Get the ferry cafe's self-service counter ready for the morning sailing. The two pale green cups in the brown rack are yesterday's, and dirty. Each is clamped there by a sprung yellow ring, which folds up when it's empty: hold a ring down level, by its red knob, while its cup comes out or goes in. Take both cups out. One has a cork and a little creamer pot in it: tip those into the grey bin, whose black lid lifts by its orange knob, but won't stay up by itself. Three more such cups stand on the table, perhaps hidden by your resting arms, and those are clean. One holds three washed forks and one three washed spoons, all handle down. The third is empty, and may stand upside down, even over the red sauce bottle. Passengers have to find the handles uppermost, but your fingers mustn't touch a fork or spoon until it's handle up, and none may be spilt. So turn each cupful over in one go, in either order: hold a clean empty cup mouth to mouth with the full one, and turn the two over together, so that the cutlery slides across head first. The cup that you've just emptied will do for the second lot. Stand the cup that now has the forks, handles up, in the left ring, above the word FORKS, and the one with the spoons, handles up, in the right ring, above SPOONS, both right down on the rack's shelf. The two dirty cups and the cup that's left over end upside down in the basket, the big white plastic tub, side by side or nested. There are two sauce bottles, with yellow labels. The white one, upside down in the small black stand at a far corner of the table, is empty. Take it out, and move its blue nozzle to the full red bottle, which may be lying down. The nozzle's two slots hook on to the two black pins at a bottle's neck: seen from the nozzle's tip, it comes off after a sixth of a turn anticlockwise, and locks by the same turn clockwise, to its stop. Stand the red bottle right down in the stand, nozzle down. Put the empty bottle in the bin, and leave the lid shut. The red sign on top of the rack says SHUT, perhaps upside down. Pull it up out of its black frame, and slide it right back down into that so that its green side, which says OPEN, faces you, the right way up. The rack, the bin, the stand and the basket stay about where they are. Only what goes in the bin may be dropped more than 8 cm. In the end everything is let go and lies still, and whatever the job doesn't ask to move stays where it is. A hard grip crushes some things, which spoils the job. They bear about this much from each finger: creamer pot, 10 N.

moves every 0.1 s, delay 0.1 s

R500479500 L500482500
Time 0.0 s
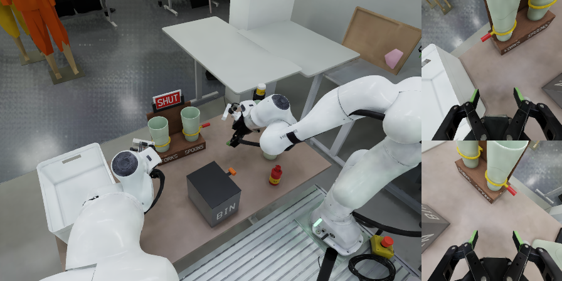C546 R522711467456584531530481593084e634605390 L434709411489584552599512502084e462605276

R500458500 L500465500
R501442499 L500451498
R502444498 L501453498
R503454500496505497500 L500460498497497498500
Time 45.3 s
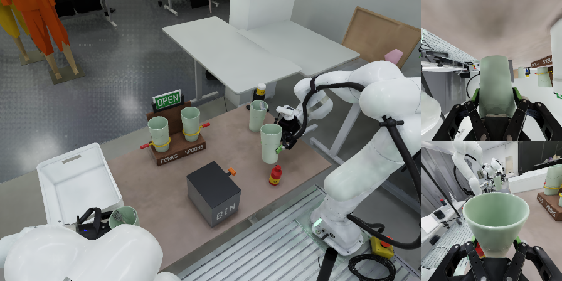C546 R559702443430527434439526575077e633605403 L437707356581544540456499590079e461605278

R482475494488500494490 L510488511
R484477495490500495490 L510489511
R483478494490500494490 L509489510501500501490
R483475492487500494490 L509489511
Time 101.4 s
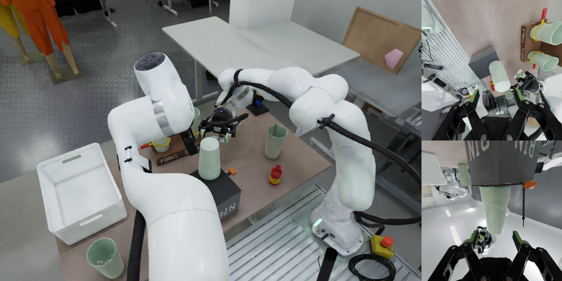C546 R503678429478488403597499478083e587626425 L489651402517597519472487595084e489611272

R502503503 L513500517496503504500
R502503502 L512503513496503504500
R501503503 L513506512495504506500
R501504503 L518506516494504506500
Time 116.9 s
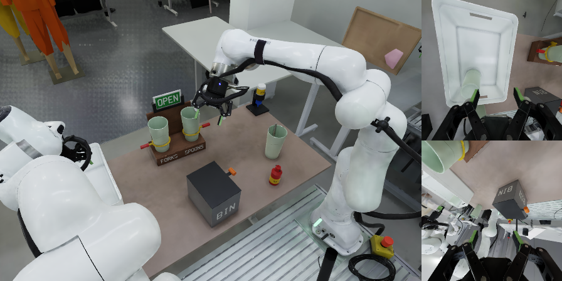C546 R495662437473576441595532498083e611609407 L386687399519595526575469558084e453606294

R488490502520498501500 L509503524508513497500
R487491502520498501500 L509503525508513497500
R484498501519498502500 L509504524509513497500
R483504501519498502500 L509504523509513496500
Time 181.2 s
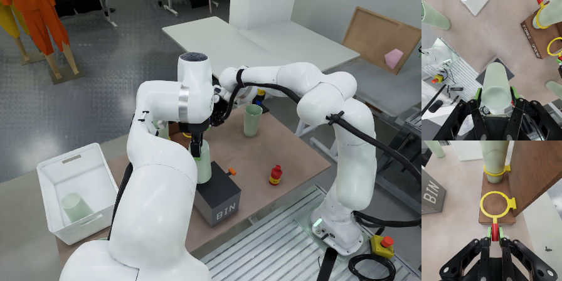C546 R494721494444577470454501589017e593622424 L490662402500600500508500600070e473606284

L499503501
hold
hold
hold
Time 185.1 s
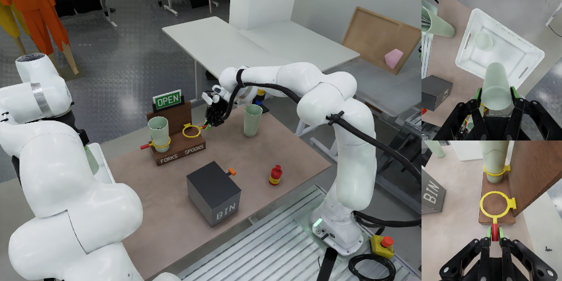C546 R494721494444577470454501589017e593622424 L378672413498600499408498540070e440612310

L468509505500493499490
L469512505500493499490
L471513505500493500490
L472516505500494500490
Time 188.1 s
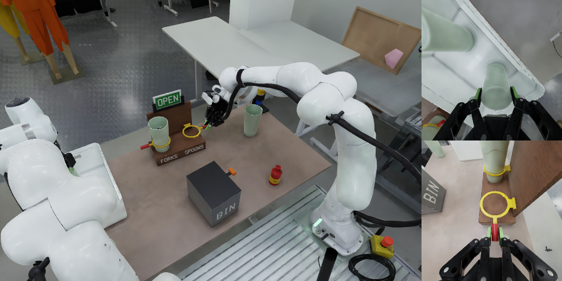C546 R494721494444577470454501589017e593622424 L351710417500600500401500514070e423625322

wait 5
L501502500500500500514
L501502500500500500514
L501502500500500500514
L499500500500500500509
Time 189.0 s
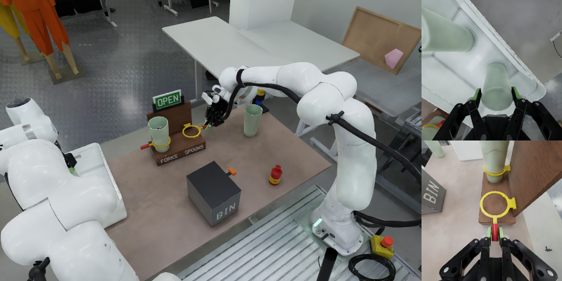C546 R494721494444577470454501589017e593622424 L352712417500600500401500514083e423625322

L499496500
L500498499
hold
hold
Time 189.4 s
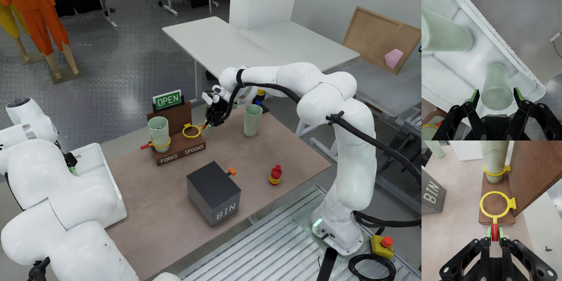C546 R494721494444577470454501589017e593622424 L351711417500600500401500514084e423625322

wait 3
L500484500
L500468500
L504451496498503502500
L508448493497506504500
L514464485496507506500
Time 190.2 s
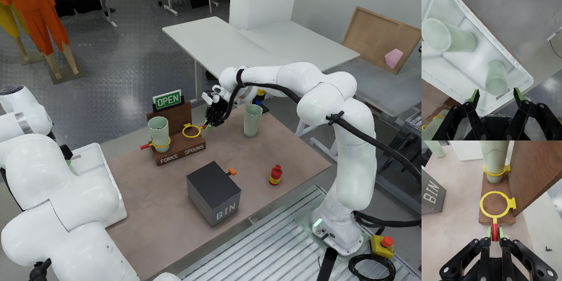C546 R494721494444577470454501589017e593622424 L353694416497600498402498519084e426622319

L519479478496506506500
L512496484498503504500
L513497484498504504500
L516498479497505505500
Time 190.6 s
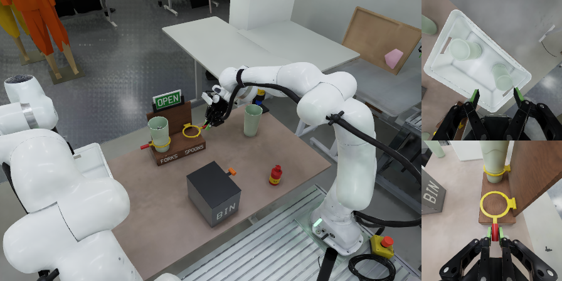C546 R494721494444577470454501589017e593622424 L358688409491600495404493525084e434616314

L525497474496506507500
L526497473496506507500
L524503475496506506500
L522504476496506506500
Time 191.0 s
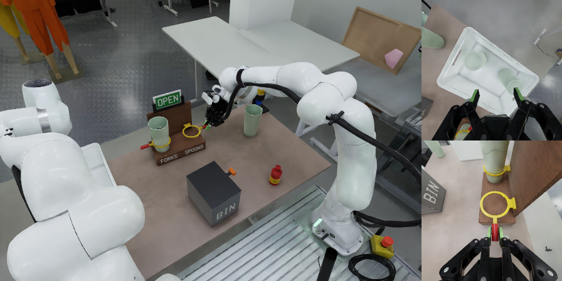C546 R494721494444577470454501589017e593622424 L369687398482598490408487536084e446609304

L524503475496506507500
L525503475495506507500
L524506476495505506500
L524507477495505506500
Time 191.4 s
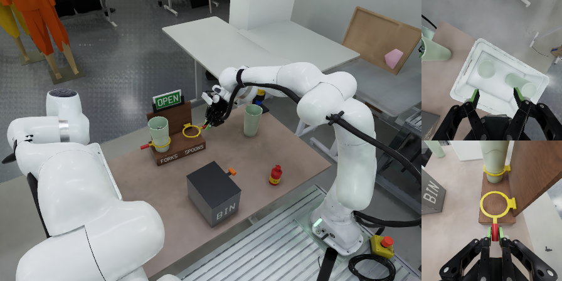C546 R494721494444577470454501589017e593622424 L378688389473595485412482544084e455606296

L524507478495505506500
L525507477495505507500
L524507478494504506500
L524509478494504506500
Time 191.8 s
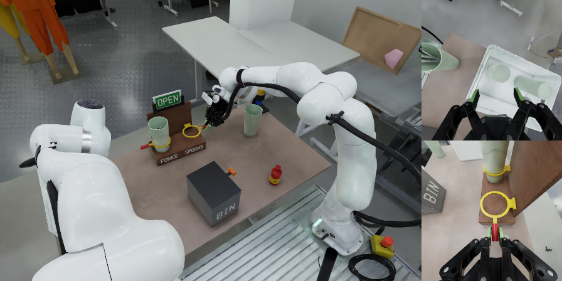C546 R494721494444577470454501589017e593622424 L390692379464591479418479553084e465605286

L524510479494504506500
L525510479494505506500
L525510479493504506500
L524511480493504506500
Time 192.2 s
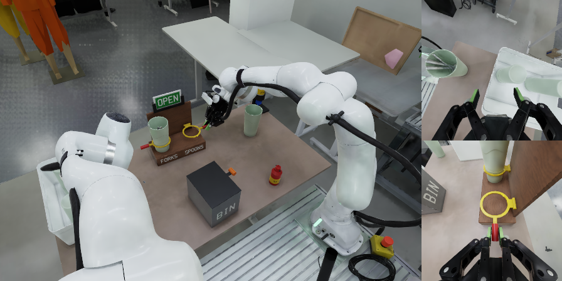C546 R494721494444577470454501589017e593622424 L399696371456586474423479560084e471606281

L524513481493504506500
L524514481493504506500
L524515482492503506500
L523516483492503506500
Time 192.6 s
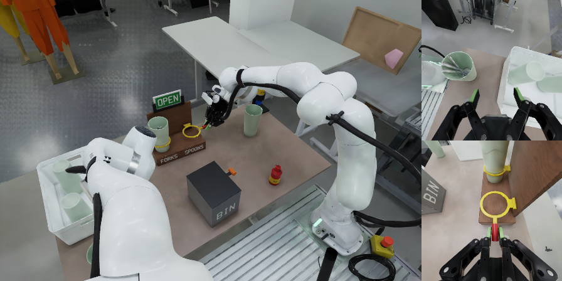C546 R494721494444577470454501589017e593622424 L411702362447578467429481568084e476607276

L522517483491503505500
L522518484491503505500
L521520485491502505500
L520521485491502505500
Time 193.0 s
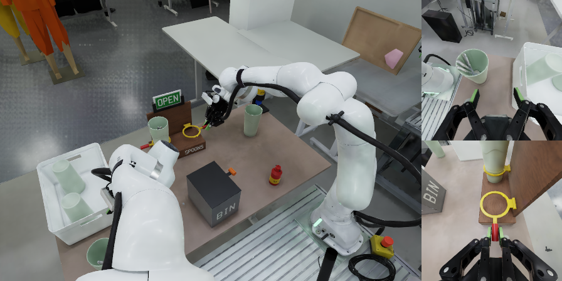C546 R494721494444577470454501589017e593622424 L420709356441570460433485573084e477607277

L517523484491502505500
L516523485491503505500
L509513492495502503500
L504511492495501503500
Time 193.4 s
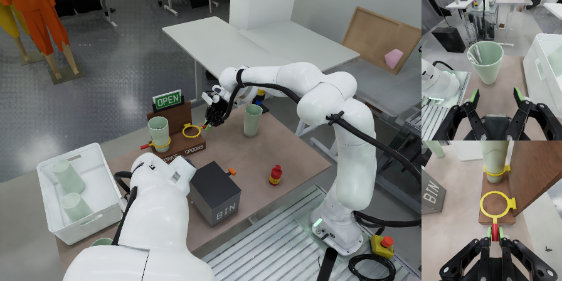C546 R494721494444577470454501589017e593622424 L427719349436561454436491577084e475606284

L501511489494501503500
L504517487493501503500
L502511495497500502500
L496503496498500502500
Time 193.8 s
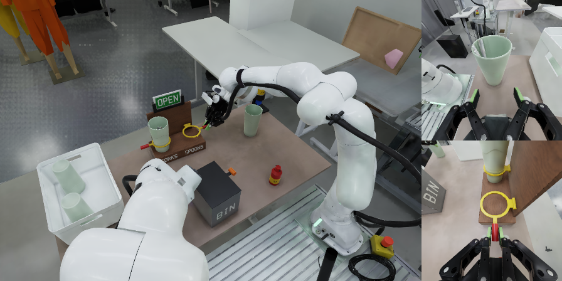C546 R494721494444577470454501589017e593622424 L429724345434555449437496578084e472606289

L493501494497501502500
L494504492496501502500
L495504495497501502500
L495502496
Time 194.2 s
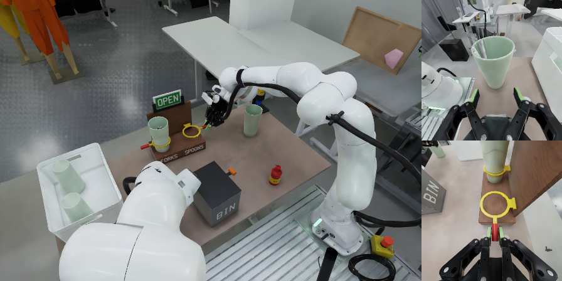C546 R494721494444577470454501589017e593622424 L427725342432551447438498578084e471606292

L495502496498500501500e503501503
L495503495498500501500
L496503496498500501500
L498501498
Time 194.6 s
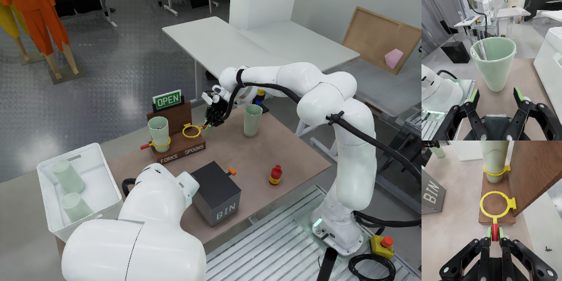C546 R494721494444577470454501589017e593622424 L425726339432549446438500578084e471606293

hold
hold
hold
hold
hold
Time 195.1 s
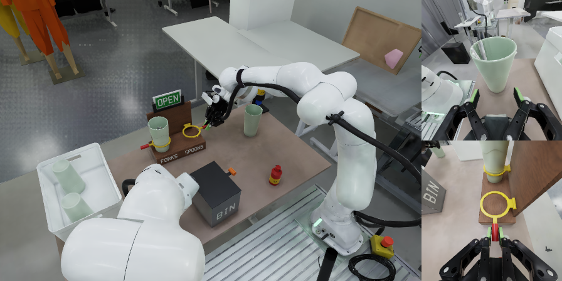C546 R494721494444577470454501589017e593622424 L425726339432548445438500578084e470606294

hold
L491500493
L483500487
L486501489
L489501492
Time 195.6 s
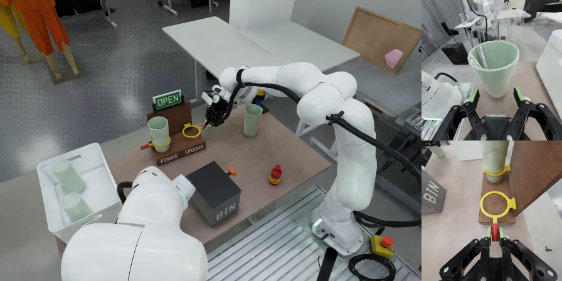C546 R494721494444577470454501589017e593622424 L420726336431548445438500578084e472606291

L490500493
L487500490
L490501493
L495500496
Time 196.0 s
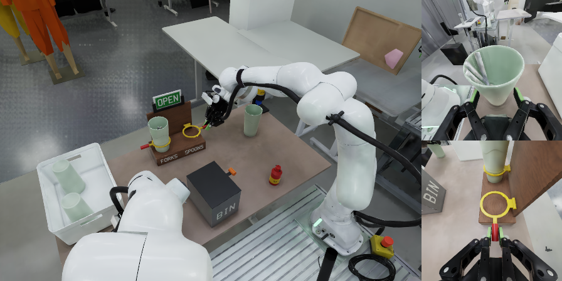C546 R494721494444577470454501589017e593622424 L416726333431548445438500578084e474606288

L496501497
L494500496
L493501495e508501494
L493501495
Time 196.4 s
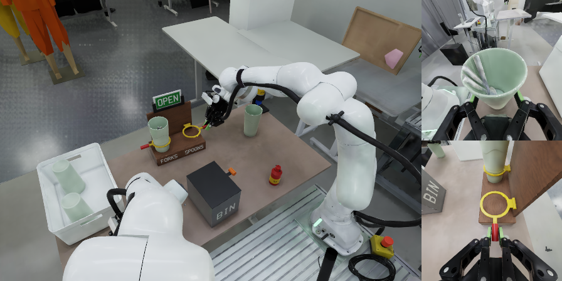C546 R494721494444577470454501589017e593622424 L415726332431548445438500578084e475606287

L494500495
L496500497
L498500499
hold
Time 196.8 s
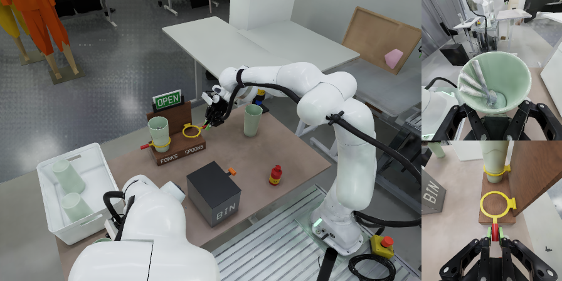C546 R494721494444577470454501589017e593622424 L413726330431548446438500578084e477607286

hold
hold
L499501500500501500460
L499501500500501500460
L500500499500501500460
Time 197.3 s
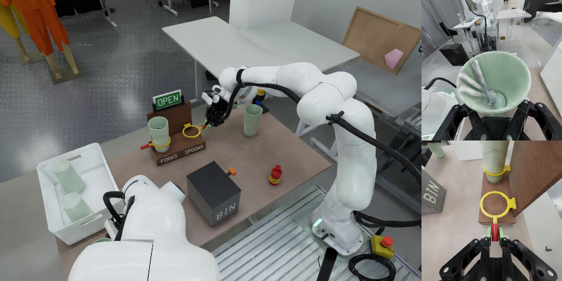C546 R494721494444577470454501589017e593622424 L413726330431548446438500579080e477607286

L500500499500500500460
L501500500500500500460
L501500500500500500460
hold
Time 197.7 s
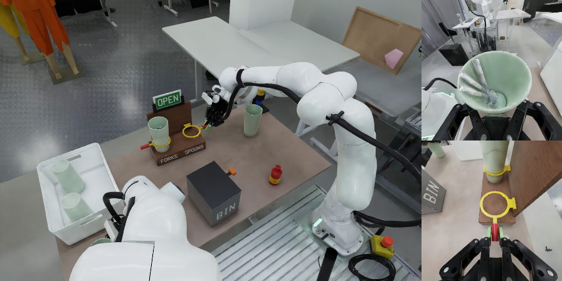C546 R494721494444577470454501589017e593622424 L413726330431548446439500579078e477607284

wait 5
L500492500
L500485500
L499474501
L500470500
L500481500
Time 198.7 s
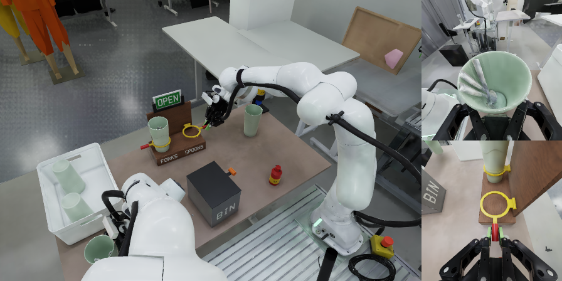C546 R494721494444577470454501589017e593622424 L413719330431548446439500579078e481608279

L500494499
L499503499
L498501500
L498499501
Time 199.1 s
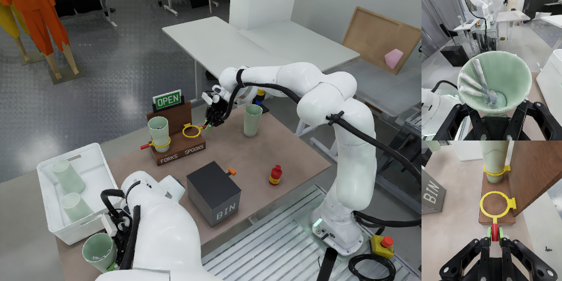C546 R494721494444577470454501589017e593622424 L413716330431548446439500579078e483609275

L498499501
hold
hold
hold
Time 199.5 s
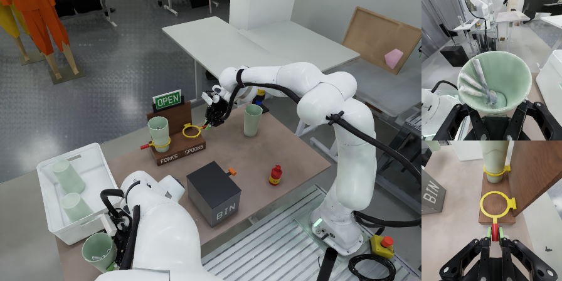C546 R494721494444577470454501589017e593622424 L413716330431548446439500579078e483609275

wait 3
L505495513500507500490
L509489526500514500490
L514485531501518501490
L512486527500517501490
L511490528500516500490
